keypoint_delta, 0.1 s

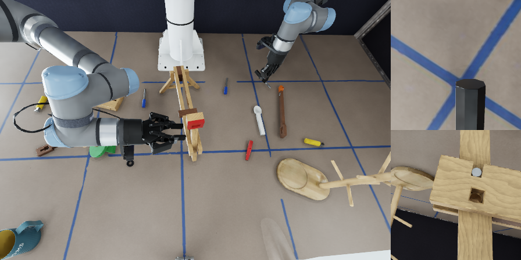R -23 466 205, 95 27 14, -20 21 96, 42. L 392 641 588, 2 99 -14, 81 7 58, 11. Camera 703, 4 91 41, 100 -5 0

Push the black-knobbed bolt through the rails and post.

R500500500501499496499501504 L462477474432497505458493509
